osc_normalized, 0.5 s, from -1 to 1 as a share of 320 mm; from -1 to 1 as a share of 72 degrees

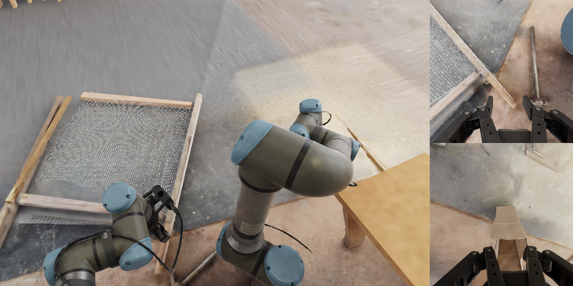R 300 -590 109, -32 -11 -94, 34 -94 0, 44. L 259 50 192, 9 -25 -96, -94 -35 0, 60. Camera -186 41 1107, 60 -24 -76, -37 -93 0

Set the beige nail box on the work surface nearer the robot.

[-0.001, -0.002, -0.052, 0.000, 0.000, 0.000, 0.90, 0.000, 0.000, 0.000, 0.000, 0.000, 0.000, -0.37]
